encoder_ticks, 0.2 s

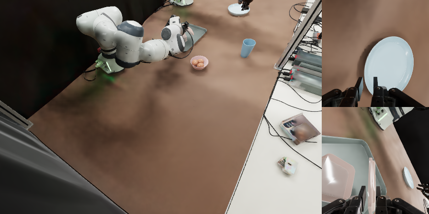R joints -33 81 61 -125 -136 185 -30, 294 -34 109, -8 90 -44, 42 43 80, 20. L joints -3 34 -13 -101 30 108 118, 555 483 89, -27 44 -86, -43 74 51, 22. Camera 853 -1124 863, -36 44 -82, 83 55 -8
1675,2973,2739,626,503,4148,1707,20,2018,2430,1896,895,2389,3272,3394,22

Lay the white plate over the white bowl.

1675,2973,2739,626,503,4148,1707,0,1999,2450,1910,926,2392,3263,3389,22
